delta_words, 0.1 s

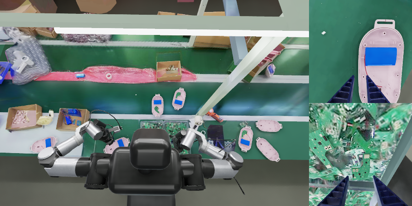R 145 1280 142, -17 98 -3, 17 0 -98, 46. L -298 1290 193, 30 95 -5, 41 -17 -89, 23. Camera 1334, 1 93 36, 100 -1 0

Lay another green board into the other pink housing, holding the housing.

R down 1 tipaway 0 open 1 L right 2 down 2 tipaway 0 open 1
